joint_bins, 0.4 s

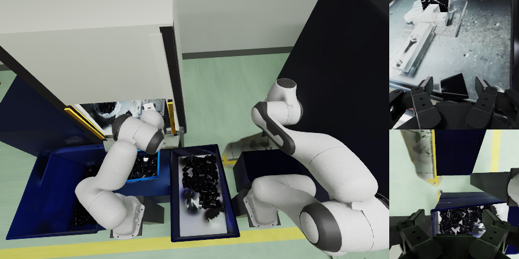R joints -1 -40 1 -155 0 113 46, 324 -387 295, -4 0 -100, -100 2 4, 85. L joints -42 52 20 -116 -54 202 -35, 663 289 21, 65 24 -72, 25 -96 -8, 64. Camera -121 -18 1128, 49 -1 -87, -7 -100 -2

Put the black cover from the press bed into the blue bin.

128 128 128 128 128 128 128 255 129 128 127 127 131 129 125 78
